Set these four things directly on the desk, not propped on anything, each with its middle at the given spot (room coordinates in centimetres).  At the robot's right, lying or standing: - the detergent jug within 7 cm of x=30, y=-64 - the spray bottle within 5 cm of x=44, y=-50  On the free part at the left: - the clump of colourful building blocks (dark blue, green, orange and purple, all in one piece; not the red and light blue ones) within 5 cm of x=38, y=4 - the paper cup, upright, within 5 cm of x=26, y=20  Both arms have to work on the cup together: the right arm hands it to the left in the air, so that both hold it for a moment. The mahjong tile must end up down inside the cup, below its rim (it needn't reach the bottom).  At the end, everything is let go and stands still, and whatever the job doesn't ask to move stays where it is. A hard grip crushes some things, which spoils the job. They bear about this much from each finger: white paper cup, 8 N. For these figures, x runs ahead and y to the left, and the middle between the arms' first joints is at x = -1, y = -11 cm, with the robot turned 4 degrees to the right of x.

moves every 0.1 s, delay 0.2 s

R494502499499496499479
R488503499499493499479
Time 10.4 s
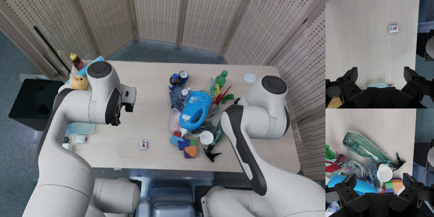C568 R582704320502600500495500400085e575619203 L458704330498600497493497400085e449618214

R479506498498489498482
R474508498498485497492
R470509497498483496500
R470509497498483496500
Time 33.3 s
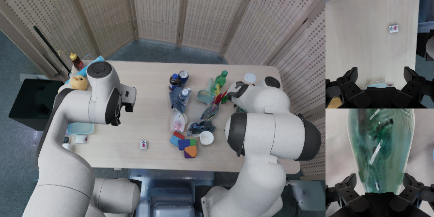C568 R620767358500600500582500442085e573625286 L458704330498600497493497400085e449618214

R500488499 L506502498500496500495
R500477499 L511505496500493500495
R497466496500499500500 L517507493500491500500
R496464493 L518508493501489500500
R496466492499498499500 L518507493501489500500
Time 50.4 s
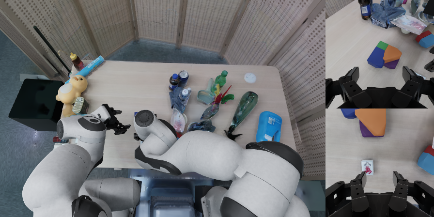C568 R486753312500600500600500507049e556615255 L458737335558573537554500416080e450612231

R493507498 L485490499504515490500
R497503498 L484490498504515489500
L486491497503516489500
R500498500 L486491498503515490500
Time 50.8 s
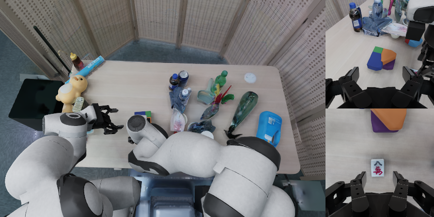C568 R480759310500600500600500507049e548618257 L453733334573562528536500407080e446611240

L486490498502515490500
L486490498501515489500
L485490497500515489500
L486492498500514491500
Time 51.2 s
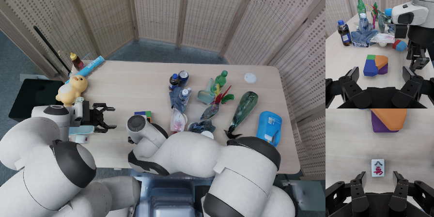C568 R480759310500600500600500507049e548618257 L448729333587548512514500401080e441612257

L490494498500510494500
L493495498500507495500
L493495497500506495500
L492496498499507495500
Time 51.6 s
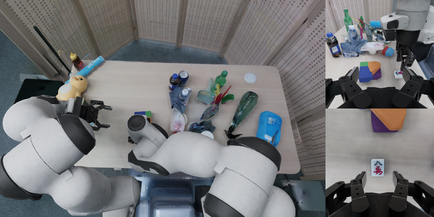C568 R480759310500600500600500507049e548618257 L444726333592538496496500400080e438616273

L492496499499507495500
L494495499500507495500
L493496498500506495500
L495498499499504497500
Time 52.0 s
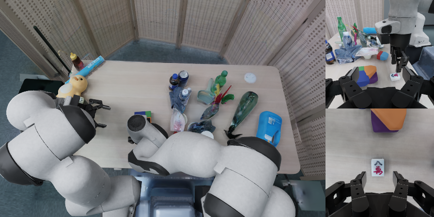C568 R480759310500600500600500507049e548618257 L441724332594531487486500401080e436619280

L498500500
hold
hold
hold
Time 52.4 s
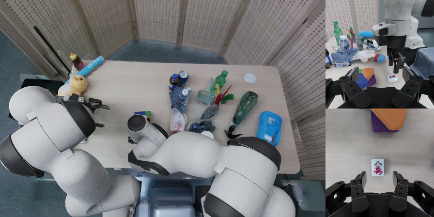C568 R480759310500600500600500507049e548618257 L440723332595527482482500402080e435621284

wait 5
R499507500
R498514500
R496520501
R496519502
R496514502501499501500
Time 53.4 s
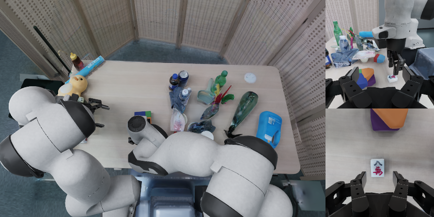C568 R480762309500600499600500507049e546619258 L440723332595527482482500402080e435621284

R498510502
R498508501
R499508501
R498508501
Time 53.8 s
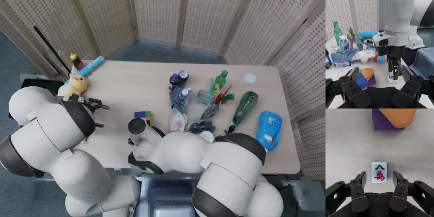C568 R479768310500600500600500508049e542622260 L440723332595527482482500402080e435621284

R499509501
R498508501
R498505502
R498502502
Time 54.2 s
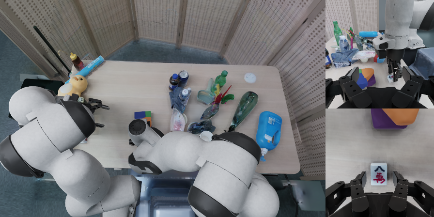C568 R479771310500600500600500508049e540623262 L440723332595527482482500402080e435621284

R499501501
R499502500500500500460
R499502500500500500460
R499502501500500500460
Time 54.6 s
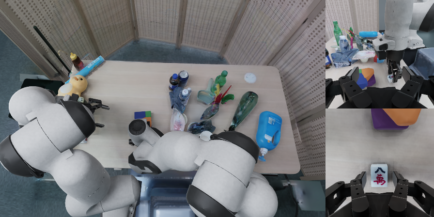C568 R479771310500600500600500508048e539623262 L440723332595527482482500402080e435621284

R499501501500500500463
R500500501500500500470
R500500500500500500470
R501490500500500500470
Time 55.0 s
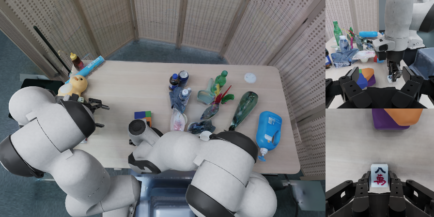C568 R479772310499600500600500508030e539624262 L440723332595527482482500402080e435621284

R501480500
R511464501
R522458501
R537460502500499499490
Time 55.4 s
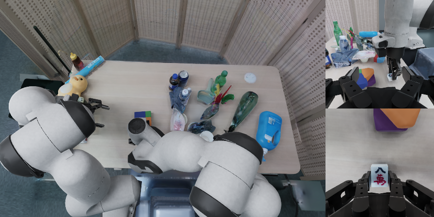C568 R479766310499600500600501508030e543621260 L440723332595527482482500402080e435621284

R543465503
R541475503500499499490
R534481502
R530485501500498500490
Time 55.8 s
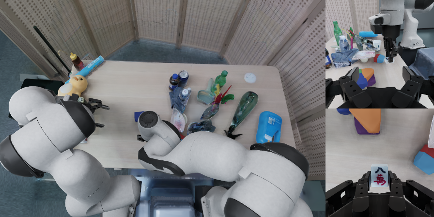C568 R493751312500600500600500509030e560613253 L440723332595527482482500402080e435621284

R519490501
R523492502
R528494502
R537492503
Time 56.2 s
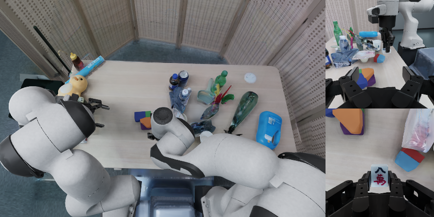C568 R504745312499600500599501511030e572611248 L440723332595527482482500402080e435621284

R524493501
R521497500500498500490
R527500502
R539499504
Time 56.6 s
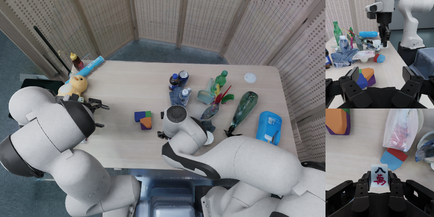C568 R515743313499600500599501512030e581611243 L440723332595527482482500402080e435621284

R525498501
R520500500500499500490
R526501502500498499490
R539500504
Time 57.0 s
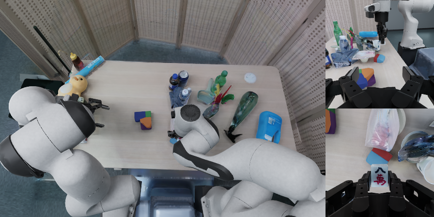C568 R527743314499600500599501513030e587611239 L440723332595527482482500402080e435621284

R525498501
R520500500
R526501501500498500490
R538501503
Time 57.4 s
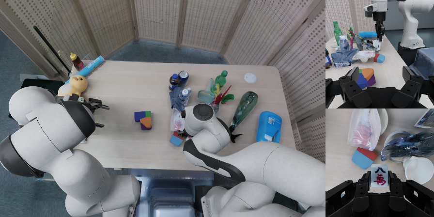C568 R538743315500600500599500514030e592612235 L440723332595527482482500402080e435621284

R524499501e508503485
R517500500
R517501501
R524501502500499500490
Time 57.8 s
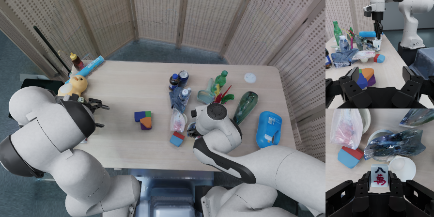C568 R550743316499600500599501515030e596613230 L440723332595527482482500402080e435621284

R519500501
R512500499
R507500499
R507500499
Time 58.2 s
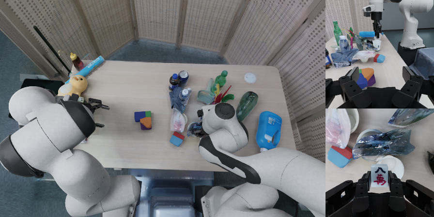C568 R557743316499600500599501516030e596613228 L440723332595527482482500402080e435621284

R507500499
R508500499
R508499500
R508499500
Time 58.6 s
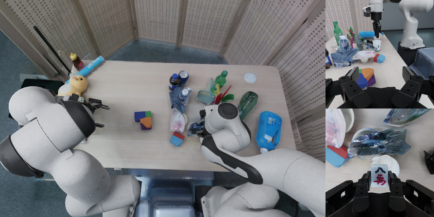C568 R560743317500600500599501516030e597614227 L440723332595527482482500402080e435621284

R508500499
R504500499
hold
hold
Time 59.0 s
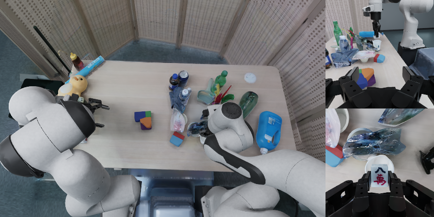C568 R563743317499600500599501516030e597614226 L440723332595527482482500402080e435621284

hold
hold
hold
hold
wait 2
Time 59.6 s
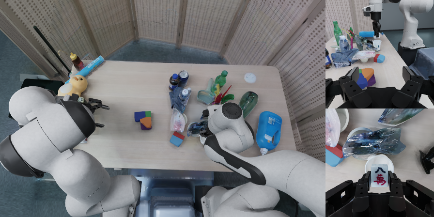C568 R563743317499600500599501516030e597614226 L440723332595527482482500402080e435621284

R500507500
R500513500
R499515501
R499509502
R499505502
R500506501
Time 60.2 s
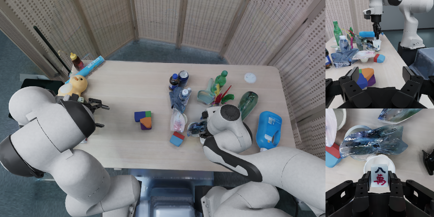C568 R563748316500600500599500516030e596613229 L440723332595527482482500402080e435621284

R500509501
R500509501
R500508501
R500506501
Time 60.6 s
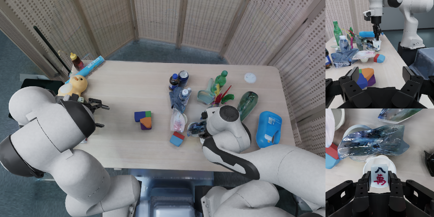C568 R563750316500600500599500516030e594612232 L440723332595527482482500402080e435621284

R500503501
hold
hold
hold
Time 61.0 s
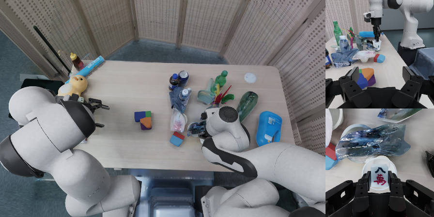C568 R563752316500600500599500516030e593612234 L440723332595527482482500402080e435621284

R500500501500499500540
R500500501500499500540
R500500500500500500540
R500500500500500500540
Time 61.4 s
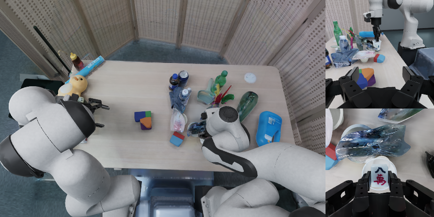C568 R563752317500600500599500517034e593612234 L440723332595527482482500402080e435621284

R500500500500500500538
R500500500500500500529
R500500500500500500519
R500500500500500500510
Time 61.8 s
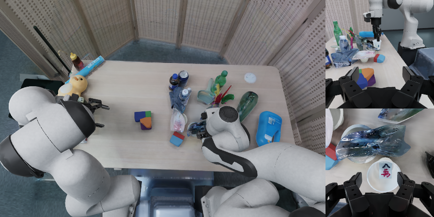C568 R563752317500600500599500517070e593612234 L440723332595527482482500402080e435621284

hold
hold
hold
R504503499
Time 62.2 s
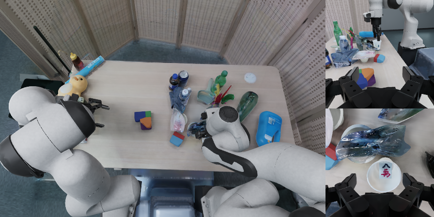C568 R563752317500600500599500517085e593612235 L440723332595527482482500402080e435621284

R509506498
R508514498
R504517499
R500516500
R499509501
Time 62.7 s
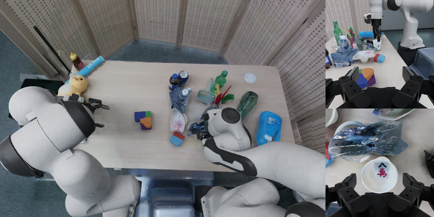C568 R566755316499600500599501517085e592612237 L440723332595527482482500402080e435621284

R499506501
R500507500
R500509500
R499508500
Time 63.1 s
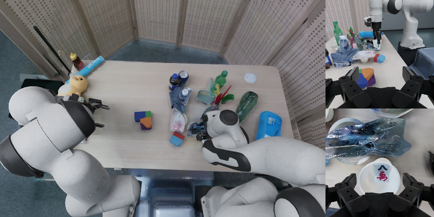C568 R566760316500600500599500517085e588611243 L440723332595527482482500402080e435621284

R499507500
R499506500
R500504500
hold
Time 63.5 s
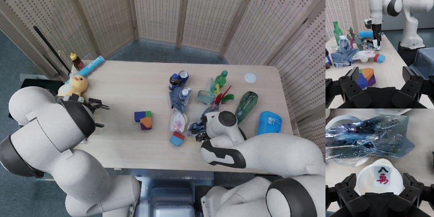C568 R566763316500600500599500517085e585611247 L440723332595527482482500402080e435621284

R500500500500500500476
R500500500500500500476
R500500500500500500479
R500500500500500500489
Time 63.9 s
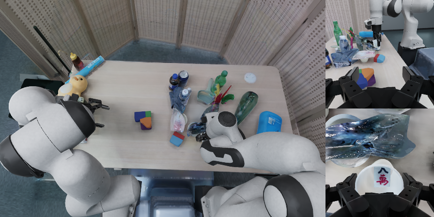C568 R566764316500600500599500517077e584611249 L440723332595527482482500402080e435621284

hold
hold
hold
R500489500 L507502499
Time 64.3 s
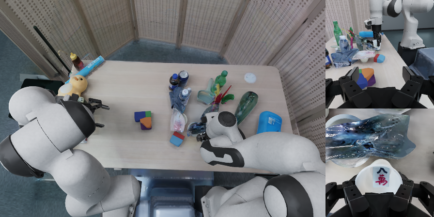C568 R566764316500600500599500517060e585611248 L440723332595527482482500402080e435620284

R500479500 L514504498
R500467500 L523507497
R501464499 L527508497
R500471499 L522507497
R493474500500501499500 L524507496
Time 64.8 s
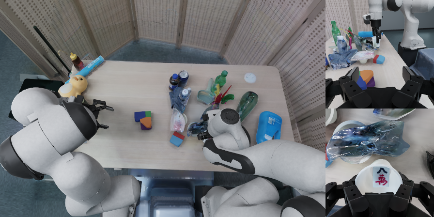C568 R566754316499600500599501517060e592612237 L446725331594527482481500402080e437619282

R486474500500503499500 L529508496
R484475500 L529508496
R478484500500504500500 L526508497
R471494500500506500500 L522507498
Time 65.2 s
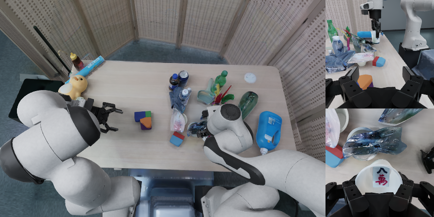C568 R562743316500600500599500515060e597614226 L457728328594527482481500402080e439618280

R462496500500506499500 L527508496
R478496502500504500500 L518506498
R480497502499504500500 L517505498
R475499501499506500500 L519506498
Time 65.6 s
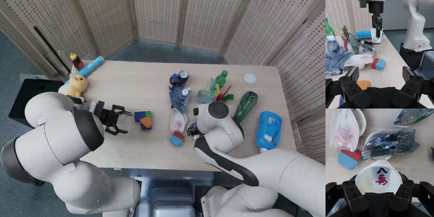C568 R550739317500600501600500508060e596613228 L468731327594527482481499402080e442617278

R461499501500507499500 L529509496
R475499501500504500500 L520506498
R480499502500504500500 L516505499
R475498502500506500500 L519505498
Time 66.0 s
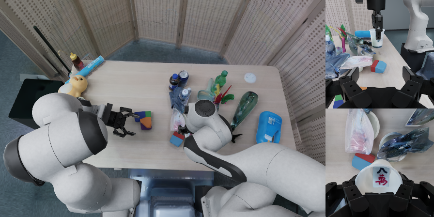C568 R538739317500600500600500500060e591612233 L476734325594527482481499402080e444616278

R461498501500506500500 L529509495
R474500500500504500500 L520506498
R482499502500504500500 L513504499
R482498502500505500500 L511503499
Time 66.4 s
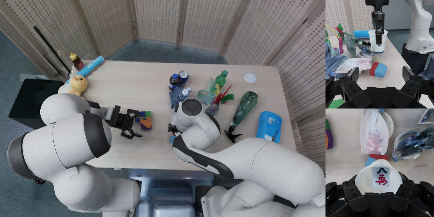C568 R527738318500600500600500493060e586611238 L485737323594527482481499402080e446616278

R475498501500504500500 L515505498
R480500500 L514504499
R488499500500503500500 L509503500
R493499500 L505502499
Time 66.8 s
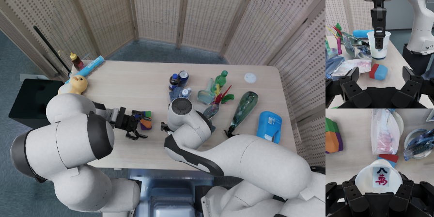C568 R519738319500600500599500487060e581610241 L490738323594528482481499402080e447616278

R493500500 L504502499
R492500500 L505502500
R491499500500502500500 L506502500
R491499500 L506502500
